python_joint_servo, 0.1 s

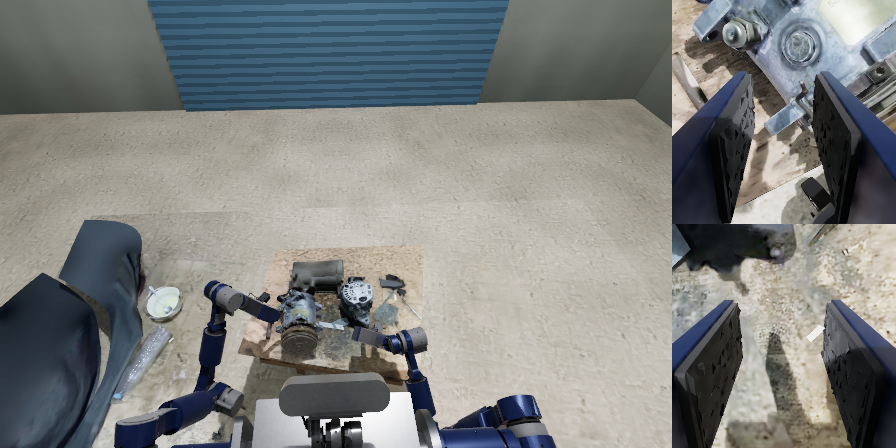R joints -89 102 70 -118 -14 94 31, 423 -136 56, 48 11 -87, -24 -94 -25, 33. L joints -117 -101 110 -111 -18 117 -2, 474 190 156, 23 -39 -89, -56 -80 21, 24. Camera -119 6 1230, 68 -3 -73, -5 -100 0
right.servo_j([-1.545, 1.782, 1.220, -2.068, -0.236, 1.642, 0.541])
right.gripper.move(0.033)
left.servo_j([-2.041, -1.758, 1.928, -1.937, -0.311, 2.036, -0.031])
left.gripper.move(0.024)

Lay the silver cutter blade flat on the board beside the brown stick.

right.servo_j([-1.647, 1.907, 1.071, -1.922, -0.542, 1.298, 0.900])
left.servo_j([-2.076, -1.740, 1.962, -2.029, -0.441, 2.073, 0.134])
